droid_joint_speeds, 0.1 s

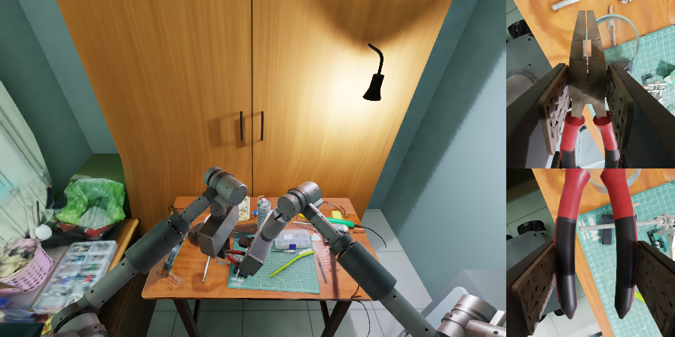R joints 134 -111 -102 -75 23 89 -25, 485 18 146, 13 31 -94, 92 -39 0, 49. L joints 41 125 -80 -68 -3 107 -113, 517 95 149, 0 0 -100, 92 -39 0, 24. Torso joints 341. Base. Camera 79 -1 808, 79 1 -61, 1 -100 0

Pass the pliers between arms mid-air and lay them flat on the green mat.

[0.00, 0.00, 0.00, 0.00, 0.00, 0.00, 0.00, 0.90, 0.00, 0.00, 0.00, 0.00, 0.00, 0.00, 0.00, 1.00, 0.000, 0.000, 0.000, 0.00]
